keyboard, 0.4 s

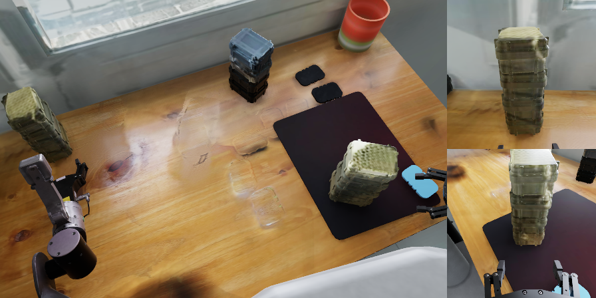R 426 720 276, -89 42 18, 20 2 98, 69. L -377 766 346, -40 38 83, 90 0 43, 71. Camera 799, 0 88 47, 100 0 0

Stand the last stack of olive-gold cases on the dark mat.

R> s1 z2 L> f1
